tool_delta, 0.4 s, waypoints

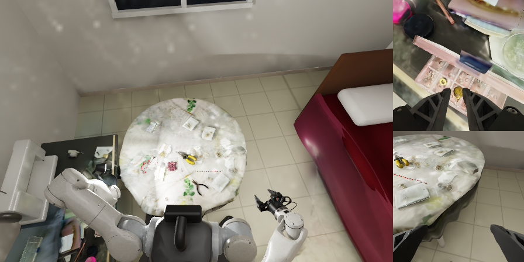R 369 1181 329, -30 59 75, 93 0 37, 82. L -499 1286 207, -34 88 -33, -69 0 72, 16. Camera 1305, 1 85 53, 100 -1 0

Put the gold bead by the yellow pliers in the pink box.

L507498484500500500501
